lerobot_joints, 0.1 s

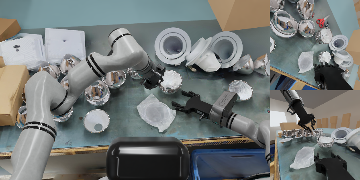R joints 7 95 -97 -71 -61 -50 89, 430 -168 26, 62 72 -32, 75 -66 -6, 61. L joints -89 -100 105 63 119 86 -289, 436 -78 137, 30 -34 -89, 66 -60 45, 14. Camera -82 12 879, 55 -1 -84, -2 -100 0
{"right_j1.pos": 7.2, "right_j2.pos": 95.3, "right_j3.pos": -97.4, "right_j4.pos": -70.6, "right_j5.pos": -60.7, "right_j6.pos": -49.6, "right_j7.pos": 89.1, "right_grip.pos": 95, "left_j1.pos": -88.8, "left_j2.pos": -100.3, "left_j3.pos": 104.6, "left_j4.pos": 63.0, "left_j5.pos": 119.0, "left_j6.pos": 86.3, "left_j7.pos": -289.5, "left_grip.pos": 22}

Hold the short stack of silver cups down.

{"right_j1.pos": 8.0, "right_j2.pos": 95.7, "right_j3.pos": -96.6, "right_j4.pos": -68.8, "right_j5.pos": -60.4, "right_j6.pos": -50.2, "right_j7.pos": 87.1, "right_grip.pos": 96, "left_j1.pos": -88.8, "left_j2.pos": -100.8, "left_j3.pos": 104.9, "left_j4.pos": 62.7, "left_j5.pos": 119.4, "left_j6.pos": 85.8, "left_j7.pos": -289.3, "left_grip.pos": 22}
